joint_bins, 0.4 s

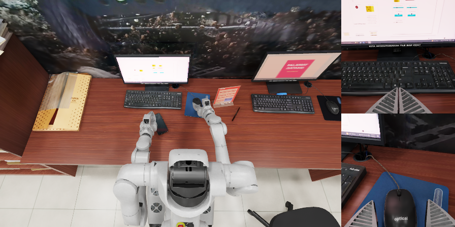R joints -55 -3 -8 -121 -2 -62 6, 604 -129 65, 78 18 -60, 22 -98 0, 78. L joints 87 1 4 -155 2 57 1, 467 204 157, 88 -2 -48, -3 -100 -1, 0. Camera -140 40 1302, 47 3 -88, 2 -100 -2

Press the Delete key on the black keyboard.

110 123 133 100 129 122 132 171 93 124 136 153 130 147 132 0
